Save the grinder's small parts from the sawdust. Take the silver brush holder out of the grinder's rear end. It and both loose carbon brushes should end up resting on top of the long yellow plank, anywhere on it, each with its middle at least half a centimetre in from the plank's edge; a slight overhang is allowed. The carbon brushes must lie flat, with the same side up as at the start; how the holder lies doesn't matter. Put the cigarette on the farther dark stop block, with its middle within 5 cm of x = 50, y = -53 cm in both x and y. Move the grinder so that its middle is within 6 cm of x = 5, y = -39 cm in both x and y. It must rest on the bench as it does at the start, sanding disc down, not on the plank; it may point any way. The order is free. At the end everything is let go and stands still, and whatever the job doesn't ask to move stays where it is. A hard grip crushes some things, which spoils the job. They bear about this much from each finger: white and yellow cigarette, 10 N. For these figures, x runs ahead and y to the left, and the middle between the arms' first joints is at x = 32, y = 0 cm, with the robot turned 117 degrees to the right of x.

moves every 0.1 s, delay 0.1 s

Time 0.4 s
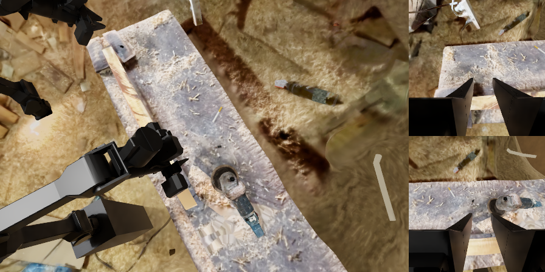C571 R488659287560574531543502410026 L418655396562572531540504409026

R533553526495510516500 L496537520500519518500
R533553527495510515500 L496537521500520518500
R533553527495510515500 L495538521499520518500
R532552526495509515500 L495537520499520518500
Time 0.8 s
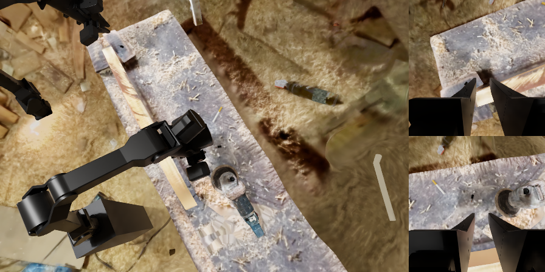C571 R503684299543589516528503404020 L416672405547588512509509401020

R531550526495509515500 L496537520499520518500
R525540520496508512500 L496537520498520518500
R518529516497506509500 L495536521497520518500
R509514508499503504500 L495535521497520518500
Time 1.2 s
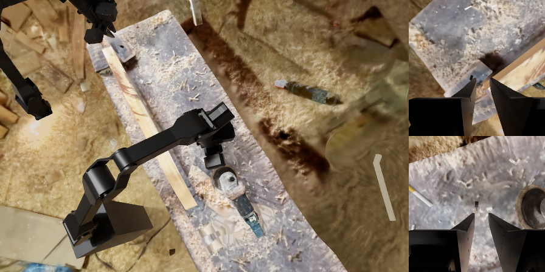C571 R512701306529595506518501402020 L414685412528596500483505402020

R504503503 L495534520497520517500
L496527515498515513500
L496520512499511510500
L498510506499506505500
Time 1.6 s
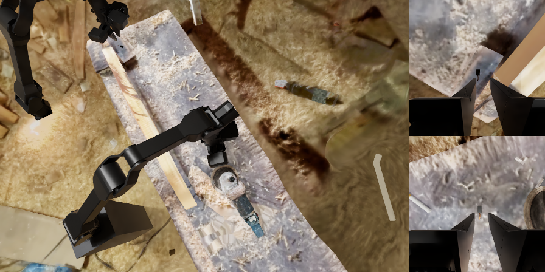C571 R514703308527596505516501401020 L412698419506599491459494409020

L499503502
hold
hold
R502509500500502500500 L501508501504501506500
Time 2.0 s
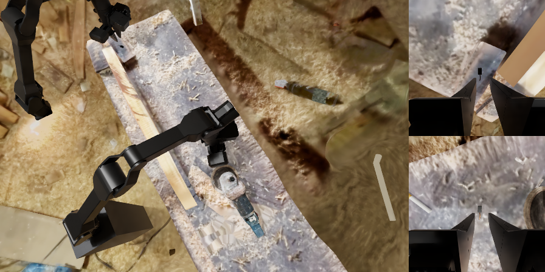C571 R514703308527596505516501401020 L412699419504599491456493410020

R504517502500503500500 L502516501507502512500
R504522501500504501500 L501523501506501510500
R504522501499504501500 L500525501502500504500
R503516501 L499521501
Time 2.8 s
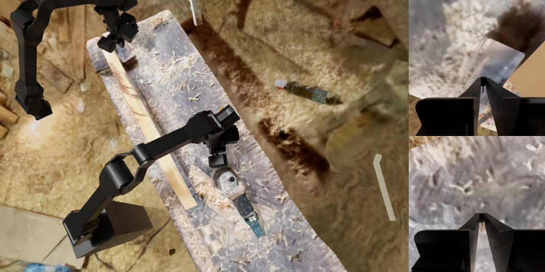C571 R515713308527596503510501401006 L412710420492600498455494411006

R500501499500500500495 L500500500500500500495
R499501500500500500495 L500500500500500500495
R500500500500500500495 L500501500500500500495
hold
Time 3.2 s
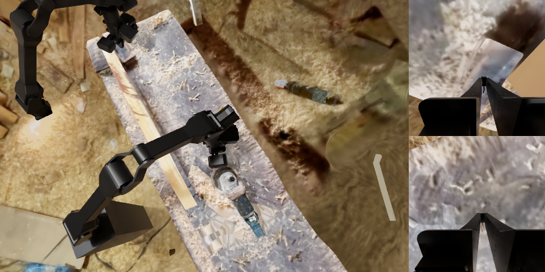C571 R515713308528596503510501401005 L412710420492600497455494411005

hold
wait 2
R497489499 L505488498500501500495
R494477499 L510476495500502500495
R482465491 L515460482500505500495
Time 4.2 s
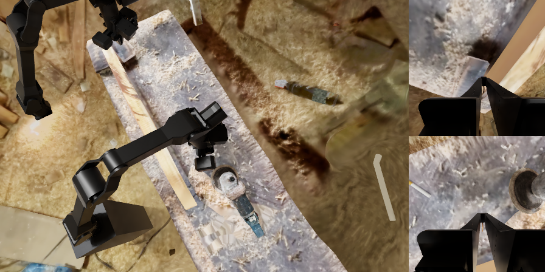C571 R499695300527596503511500401005 L418691402491600498452494413005

R446485466 L496497435499492499495
R449490467 L495508453499498500495
R451494469 L497514469500503500495
R465503478 L499514487
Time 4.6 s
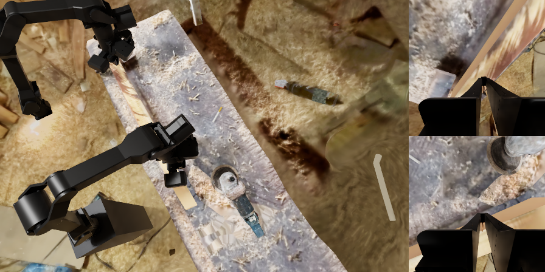C571 R481690288527596504511501401005 L417691383492600497457493410005

R478509486 L500512496
R490512494 L500506500
R496511498 L499502500
R500506499
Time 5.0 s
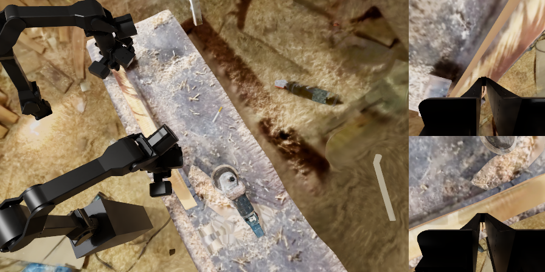C571 R473693283528596504511501401005 L417695381492600497454494411005

R500502500
hold
hold
R501501499500501500516 L500501499500499500517
R501501499500501500516 L500500500500499500517
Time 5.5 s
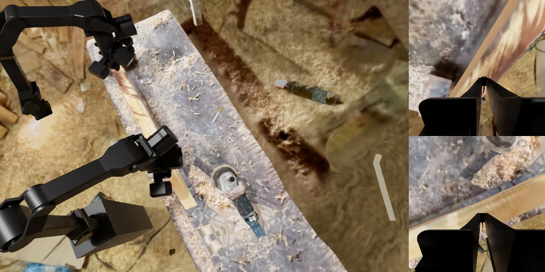C571 R472693283528596504511501401005 L417695381492600497455494411005

R500501500500500501515 L500500500500500500515
hold
hold
hold
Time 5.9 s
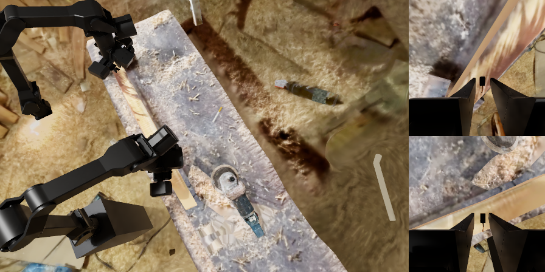C571 R473693284528596504511501401022 L417695380492600497455494411021

R503490497501504500500 L505491498500498498500
R506480495502507500500 L509482496501496495500
R522478491506517498540 L523484489501496491508
R535483488509525497540 L534491483501497490508
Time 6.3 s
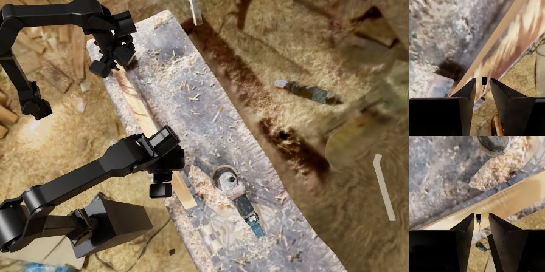C571 R475689282528596503503503400028 L420691380496600499458497409023

R548489483512534496540 L539498482501493485505
R555492482514538495529 L538502482501488481500
R560494481514539494515 L544506478500487480500
R560495480514538494500 L553507474499488481500
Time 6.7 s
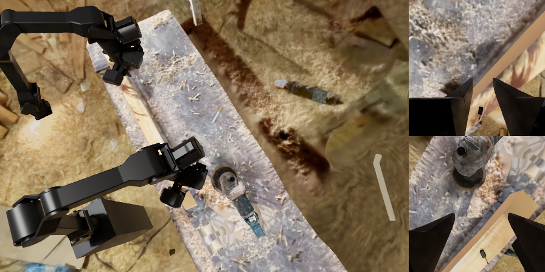C571 R497686273536593502452521415086 L437692372520598503472508404030

R554497483513534494500 L557508472498488481500
R546498485512530494500 L558508472498488481500
R536503489507520496500 L557508472498487481500
R530508492504511498500 L557507472497487480500
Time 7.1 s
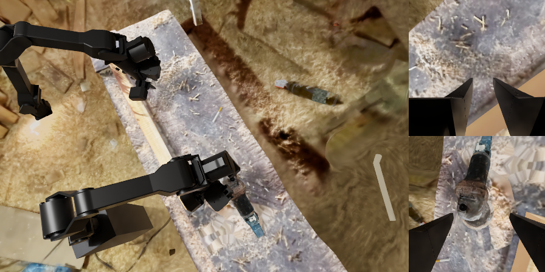C571 R515686267544590499424536446086 L460697361544590507491512401030

R516505496502504499500 L557507472496486480500
R506501499 L558507472496485481500
R500499502 L558507472495484482500
R500498501 L557506472495484481500
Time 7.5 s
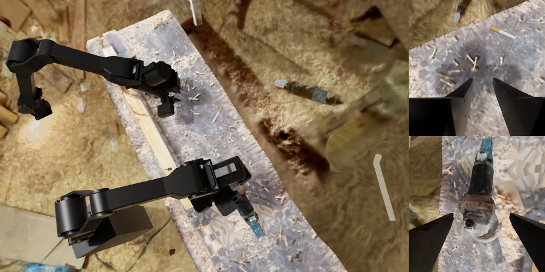C571 R519689265544590498423537449086 L483701350563576515515507401030

L555505473494484481500
R501498501 L553505475495484483500
L542504480496487487500
L531503484496490490500
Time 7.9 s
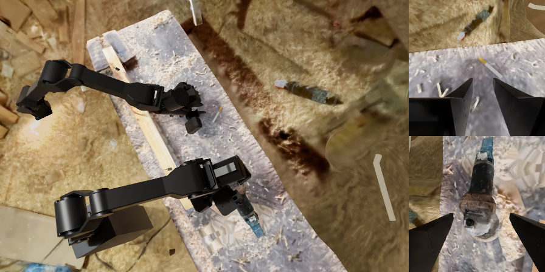C571 R519688266544590498423537449086 L504705341575561527536496407030

L516501491498495494500
L505498497
L500498499
hold
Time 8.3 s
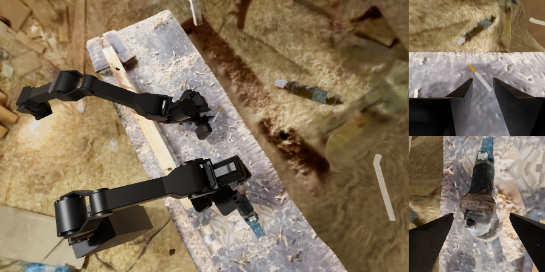C571 R519688266544590499423537449086 L507706339576558529540493409030

L500498499
L500498499
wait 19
R505509500 L506507503
R510519500 L512515505
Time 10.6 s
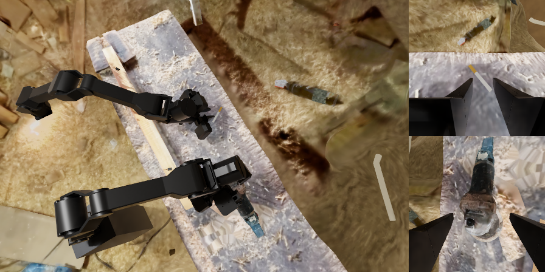C571 R520689266544590499423537449086 L508706339577557529540493409030

R516529500 L514518507
R519535499 L513518508
R517532500 L510513505
R513526500 L507509504
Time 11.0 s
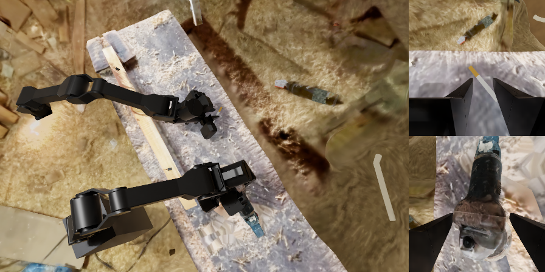C571 R525700266544590499422537449086 L513712342576558529540493409030

R509516500 L504504501
R507510500 L501502500
R504505500500500500460 L500502500500500501477
R502501500499500499460 L500503500500500501477
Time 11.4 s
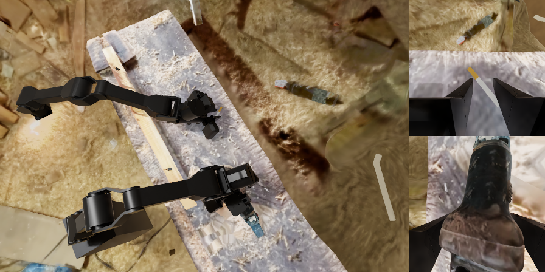C571 R529707266544590499422537449072 L514713342576557530541493409016

R501498500500500499460 L500501500500500500491
R499501499500500500460 L500502500500500500505
R499501499499500501460 L500502500
R499501499499500501460
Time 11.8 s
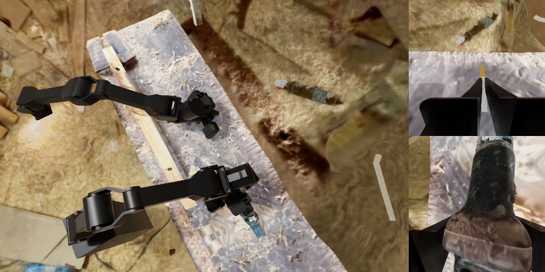C571 R529707266545589499423538449066 L514713342577557529540493409004

hold
hold
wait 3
R496489501500501500490 L493494501
R492479503 L487488501499499501500
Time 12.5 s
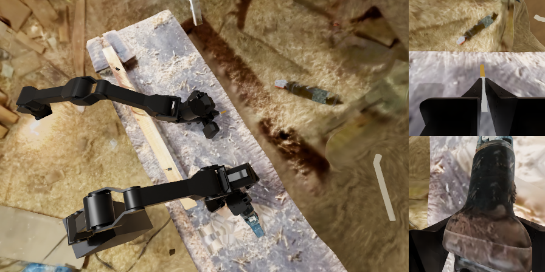C571 R529707266544590498423537449066 L513713342576558529540493409004

R486471512 L476484509499498502500
R483465522 L468479516499496501500
R492471518502500496490 L461481526498494501500
R500482507502500496490 L459485531498493501500
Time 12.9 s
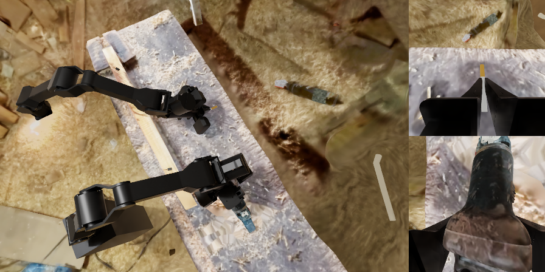C571 R521700272540592498421533449066 L501707348573561532545493411004

R505489499501500497490 L465488529498493501500
R505490499 L472491525499494501500
R505489501500500497490 L486494513499497500500
R505489502501500496490 L496495504
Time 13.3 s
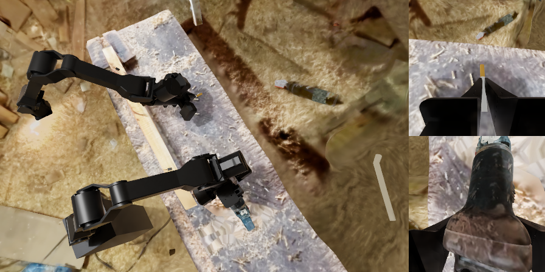C571 R521700271540592497421533449066 L489704358569563536552493415004

R504491501501500497490 L501496500
R501495500 L501496499
L501496500
L501497500
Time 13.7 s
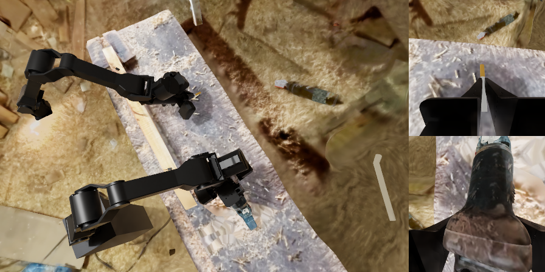C571 R522698271542591498421535449066 L490704357569563536551492415004

L501497500
L500498500
hold
hold
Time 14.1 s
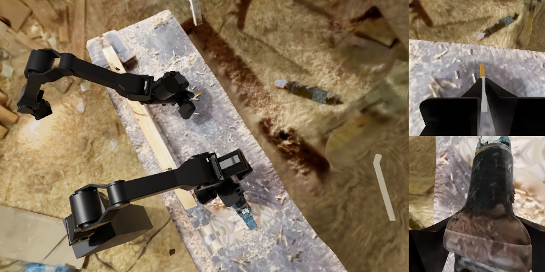C571 R522698271542591498421535449066 L490703357569562536551492415004

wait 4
R496500509 L493492500500499501500
R491501518 L485484501
R483501532 L470484515499496502500
R478501541501499501490 L458488529498492502500
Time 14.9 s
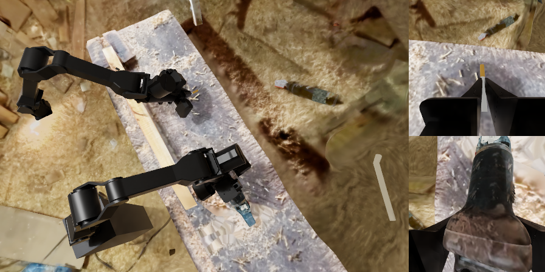C571 R520697276543590498422536449066 L486699358568563537553492415004

R475501545 L452495540498489503500
R474500548500498500490 L452498543497488503500
R474500549 L451499545497487503500
R473501550500499501490 L451499546498486502500
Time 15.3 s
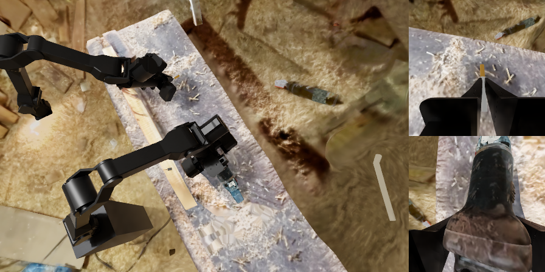C571 R510697294543590499423536447066 L467696373560567544565492424004

R474501549 L452499545498485502500
R474500549501499501490 L452499544498485502500
R474500548 L452498544497484501500
R474500548 L451499545497483501500
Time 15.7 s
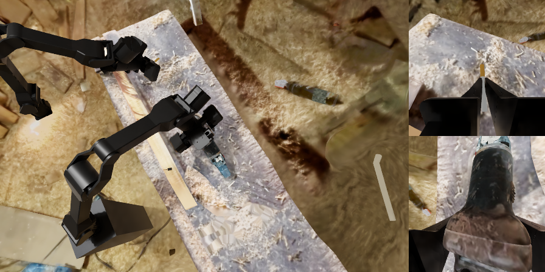C571 R499697317542591500424536446066 L445695393546570555581492442004

R476503545500502500490 L452499544497483502500
R477506542500504501490 L452499545497482502500
R483514532 L452499544497482501500
R488520522499500500490 L451498545497481501500
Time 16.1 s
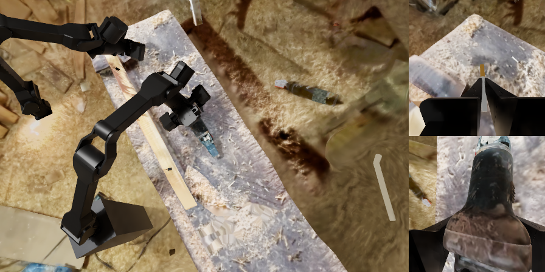C571 R491699333542591499422536449066 L428694409532573561592491461004

R494522510 L451500544496481501500
R497521502 L452503544496480501500
R498515497 L459513538497483500500
R497511495 L467523531498487500500
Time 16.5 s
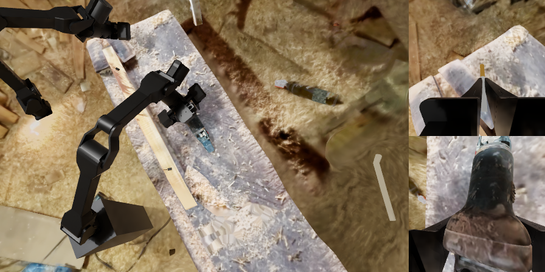C571 R488706337543590499423536447066 L409695427515576564599491488004

R498509495 L480528519499493500500
R499507495 L491526509500496500500
R499505496 L497521503
R499506496 L499516501
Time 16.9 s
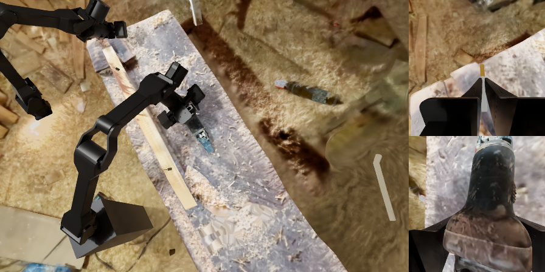C571 R488707337544590500424537447066 L401705433508577564600491498004

R499506496 L500511500
R499506496 L500509500
R499505497 L499504500
R499505498
